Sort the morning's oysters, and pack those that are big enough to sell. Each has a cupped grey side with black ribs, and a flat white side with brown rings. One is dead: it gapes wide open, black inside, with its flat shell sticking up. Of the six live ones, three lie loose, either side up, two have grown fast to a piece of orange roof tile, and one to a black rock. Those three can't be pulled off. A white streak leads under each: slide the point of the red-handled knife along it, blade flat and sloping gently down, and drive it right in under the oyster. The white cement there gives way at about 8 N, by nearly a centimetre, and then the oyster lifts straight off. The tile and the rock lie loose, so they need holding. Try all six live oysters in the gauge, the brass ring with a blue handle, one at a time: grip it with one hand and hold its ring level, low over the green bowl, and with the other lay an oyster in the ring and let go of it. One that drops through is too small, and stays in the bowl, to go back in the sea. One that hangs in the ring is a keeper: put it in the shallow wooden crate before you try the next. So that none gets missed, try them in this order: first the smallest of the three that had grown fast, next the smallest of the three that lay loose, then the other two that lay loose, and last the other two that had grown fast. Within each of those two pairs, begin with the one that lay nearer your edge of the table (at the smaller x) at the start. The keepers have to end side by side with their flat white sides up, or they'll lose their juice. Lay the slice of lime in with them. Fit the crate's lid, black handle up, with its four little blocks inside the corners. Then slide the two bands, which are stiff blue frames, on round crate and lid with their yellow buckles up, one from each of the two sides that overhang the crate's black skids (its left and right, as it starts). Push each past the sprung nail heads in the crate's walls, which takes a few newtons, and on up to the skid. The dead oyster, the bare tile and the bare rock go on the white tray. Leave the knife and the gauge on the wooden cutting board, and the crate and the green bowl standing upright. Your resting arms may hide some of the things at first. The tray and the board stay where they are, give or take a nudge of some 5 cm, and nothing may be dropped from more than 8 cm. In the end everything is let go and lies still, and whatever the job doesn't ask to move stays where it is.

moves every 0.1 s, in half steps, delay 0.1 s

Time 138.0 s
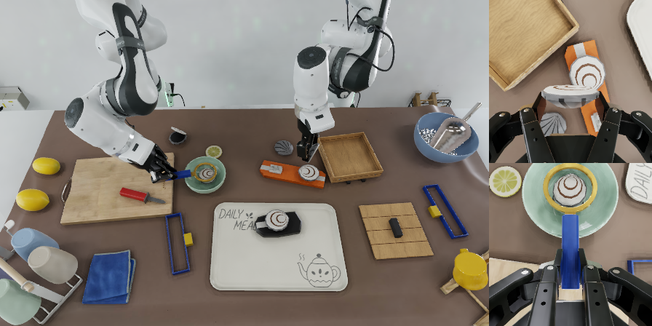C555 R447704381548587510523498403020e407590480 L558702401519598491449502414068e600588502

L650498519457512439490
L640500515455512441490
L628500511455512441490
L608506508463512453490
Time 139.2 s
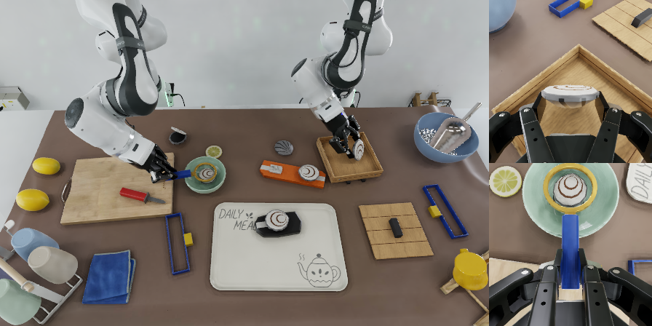C555 R447704381548587510523499403020e407590480 L598712409561567458443501418068e601588513

L493518474
L493510472
L493504472
L493500472
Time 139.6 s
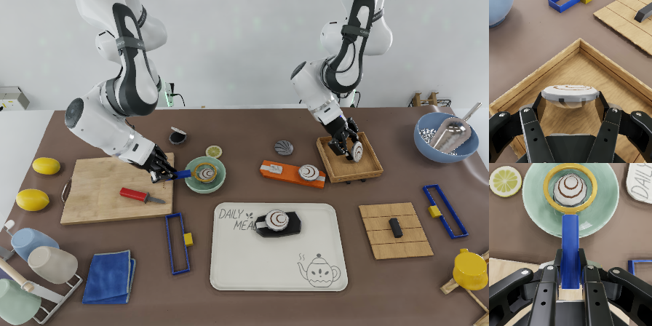C555 R447704381548587510523499403020e407590480 L598714409561567458443501418068e601588511

L491498470
L491498470
L491498470
L493500474
L492502480
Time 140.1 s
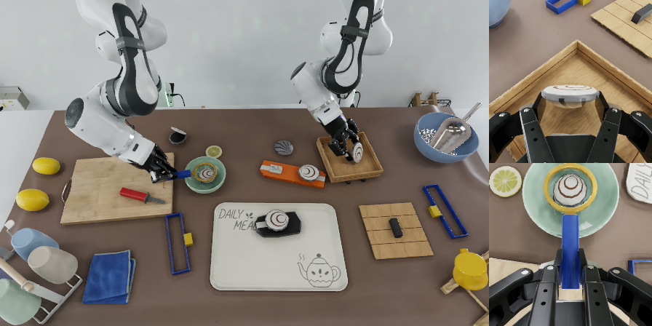C555 R447704381548587510523499403020e407590480 L598714408561566456442500419068e600588510

L494502486
L498502494
hold
hold
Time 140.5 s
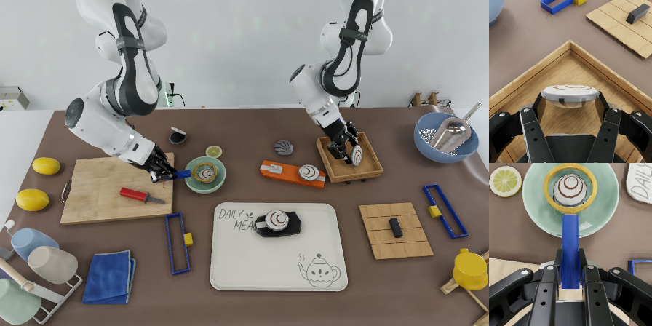C555 R447704381548587510523499403020e407590480 L597715405561566456441500419068e600588507

L502496502
L502496502
L502496502
L502496502
L502496502
L502496502
L502496504
L502496504
L502496504
L502496504
L502496504
L502496504
L502496504
L502498504
